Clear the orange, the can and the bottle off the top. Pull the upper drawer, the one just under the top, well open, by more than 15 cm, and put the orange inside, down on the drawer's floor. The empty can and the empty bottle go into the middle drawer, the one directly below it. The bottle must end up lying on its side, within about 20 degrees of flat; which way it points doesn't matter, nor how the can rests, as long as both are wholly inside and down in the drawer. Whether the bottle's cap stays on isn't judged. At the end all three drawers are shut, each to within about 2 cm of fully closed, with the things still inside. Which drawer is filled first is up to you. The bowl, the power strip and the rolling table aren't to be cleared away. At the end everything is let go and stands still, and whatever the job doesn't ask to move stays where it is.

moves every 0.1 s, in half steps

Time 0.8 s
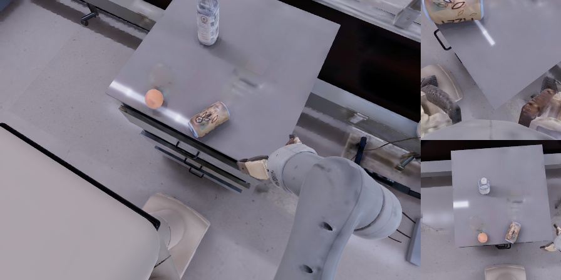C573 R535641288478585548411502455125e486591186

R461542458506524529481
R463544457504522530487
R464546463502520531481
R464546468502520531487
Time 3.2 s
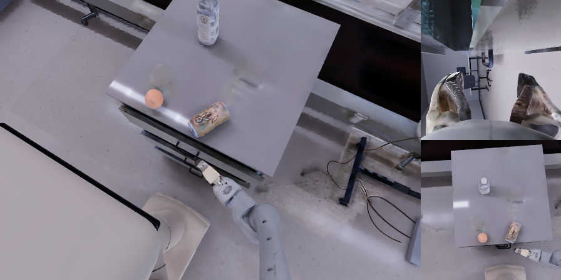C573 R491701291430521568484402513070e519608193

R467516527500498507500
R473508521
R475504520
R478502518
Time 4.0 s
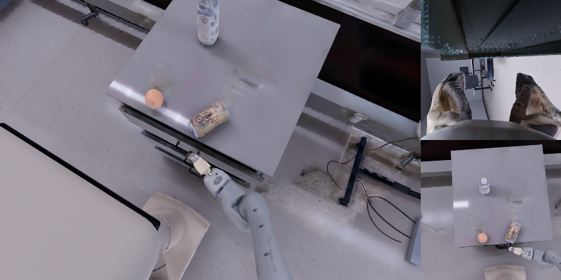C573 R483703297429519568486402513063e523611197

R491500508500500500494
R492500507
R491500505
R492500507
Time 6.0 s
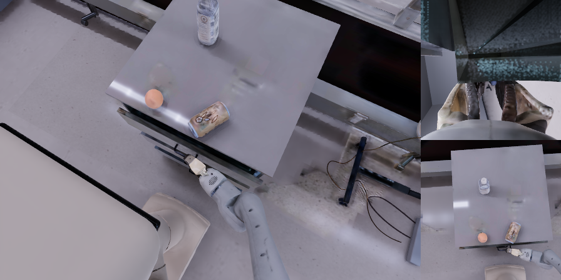C573 R479702296429519568486402513009e521610195

R469500437
R468500435
R467500436
R468500438
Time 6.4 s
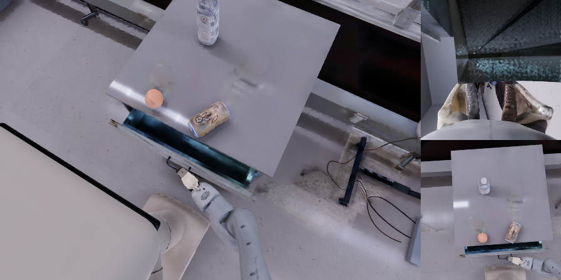C573 R473702283429519568486402513009e513608187

R468500438
R467500436
R467500436
R468500438
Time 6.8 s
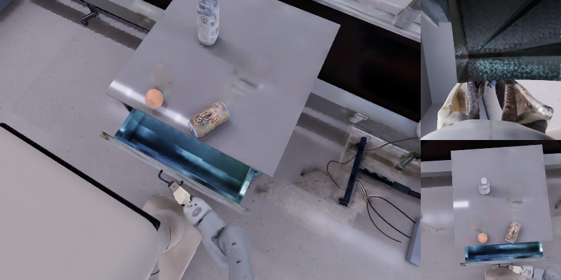C573 R467702271429519568486402513009e504605181

R472500445
R478500459
R482500469
R484500472
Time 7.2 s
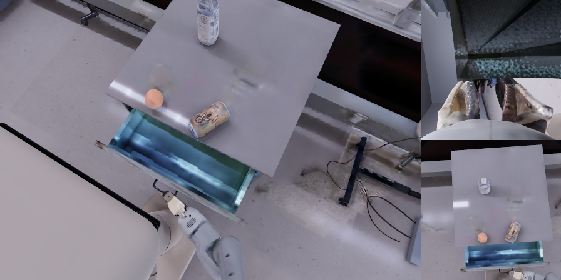C573 R464702264430519568486402513009e498603178

R484500472
R486500476
R488500479
R492500486
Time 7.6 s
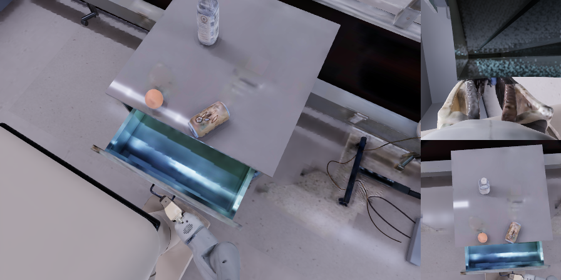C573 R462702260430519568486402513009e495602176

R491500489
R491500489
R492500486
R491500485
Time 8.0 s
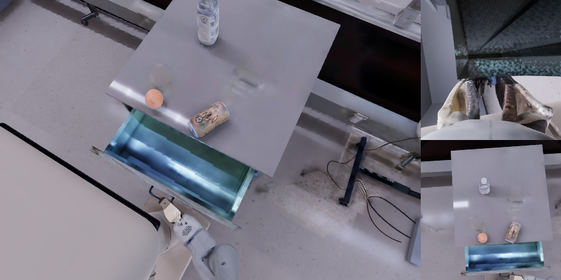C573 R461702259430519568486402514009e494602176

R489500486
R490500487
R493500492
R494500494
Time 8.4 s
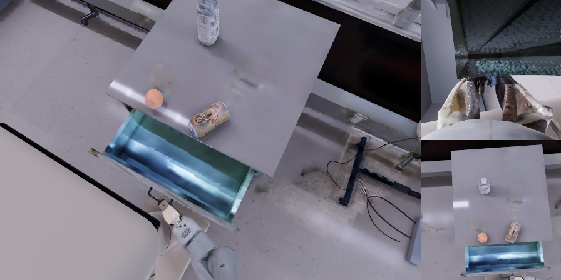C573 R461702258430519568486402514009e493602176

R495500496
R495500496
R495500496
R495500496
R495500496
R495500496
R495500496
R495500496
R495500496
R495500496
R495500496
R495500496501498502540
R495500496501498502540
R497496499501500502531
R500496500501500502512
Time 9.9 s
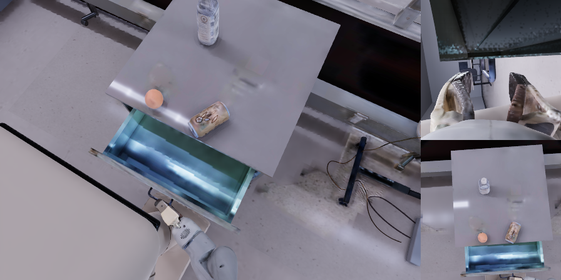C573 R460703257429519568486402514047e493602175

R501496502
hold
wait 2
R517496485
R533494469
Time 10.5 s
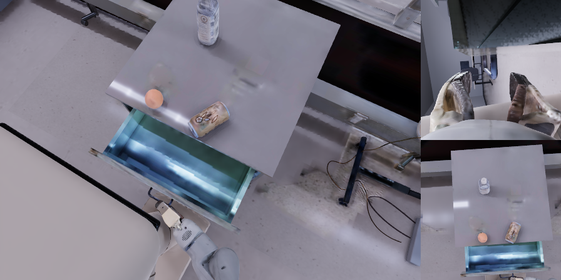C573 R462702255429518568487402513048e492602175

R545490459
R550484459
R542448473499502498508
R531416486499502498508
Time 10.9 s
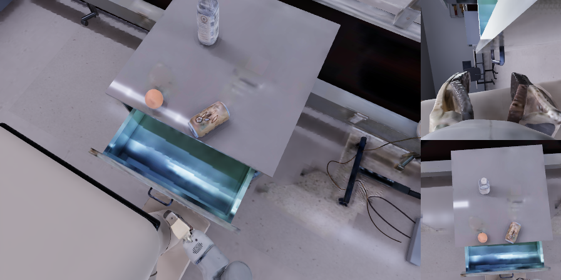C573 R470694248429517568489402513053e485598175

R516404507501500490513
R504402523504500486509
R493422539509496476511
R486444548514494464507
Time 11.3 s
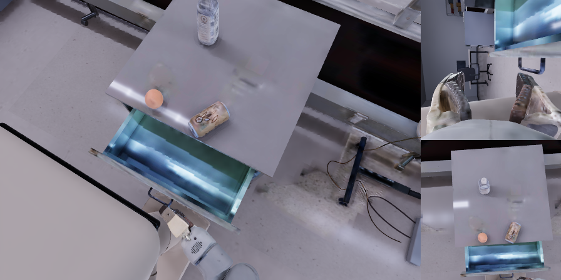C573 R471676253430523568477403508068e463591176

R482458555513494462509
R478464557514494464506
R476468558512492465508
R476470558512492465506
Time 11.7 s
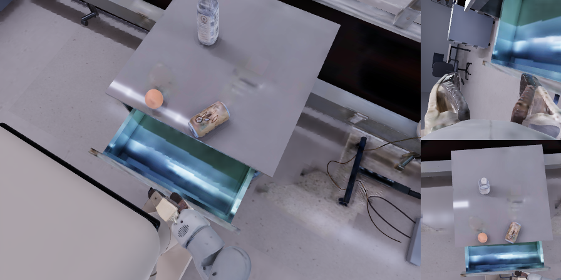C573 R467669265434533567454411498078e448590178

R476468558512490465508
R475468556512490465506
R476468558512488465508
R476470558510488466505
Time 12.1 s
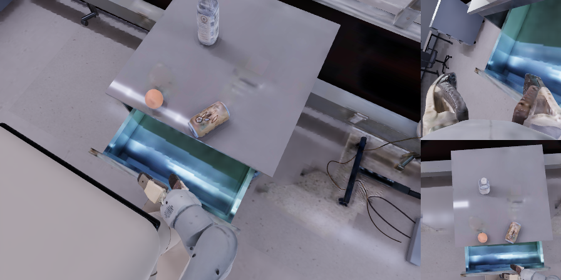C573 R463663277439543566434426487087e439590180

R479470559510486466508
R482470560510484466506
R486468562510484466509
R487468564510484466506
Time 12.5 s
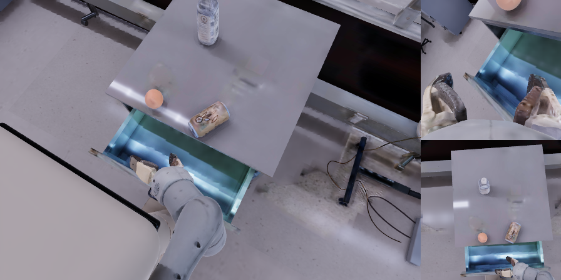C573 R461657289444553564420445475097e438590180

R491470563510482466508
R494470564508482467506
R499470566508480467500
R501470564509480469500
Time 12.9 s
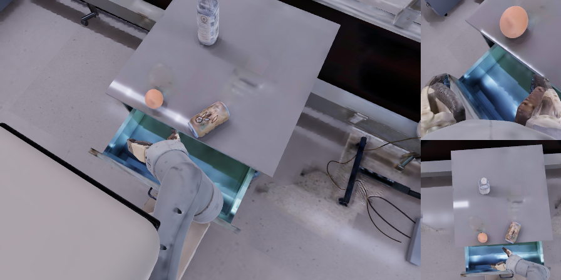C573 R461651302451563560413468462103e447590181

R506472564508480470500
R508474560507480473500
R501480541505486485500
R503486533503488489500
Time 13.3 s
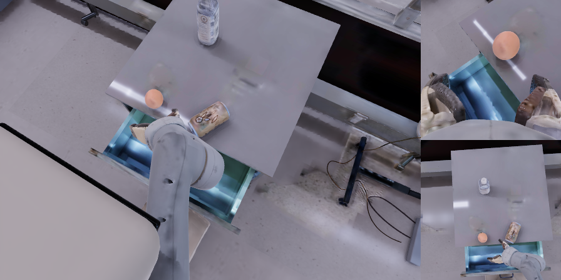C573 R464647312455569557414485451103e461590184

R509490532502488485500
R505488532504488486500
R503490524503490489500
R499494514501494495500
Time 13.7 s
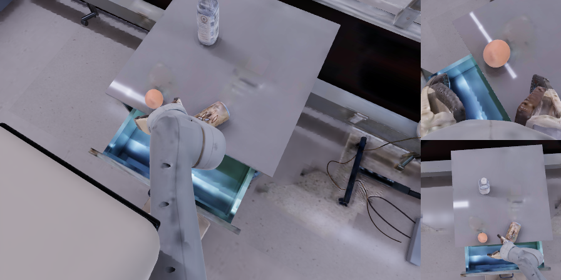C573 R466645317458572556416494446104e471590187

R500496512500494496500
R503496512500494496500
R501496513501496495500
R502498511501496495500
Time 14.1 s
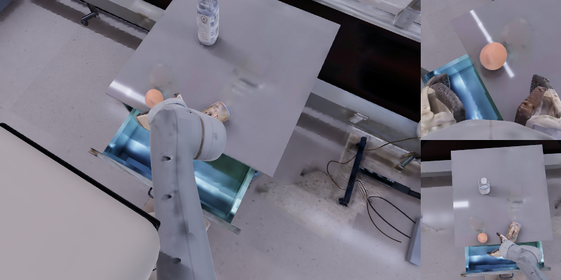C573 R466645319459573555418497443103e475590189

R502496511
R503496510501496497500
R505498509500496496500
R503498505
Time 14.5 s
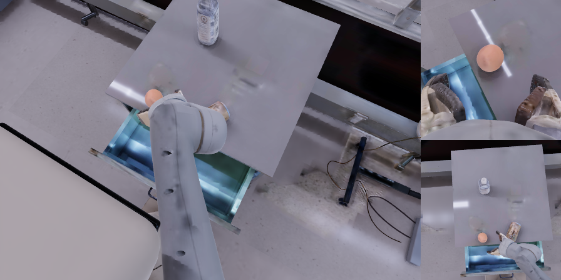C573 R467644321460574554419499441104e479590190

R499498503
hold
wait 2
R494514510
R487528522
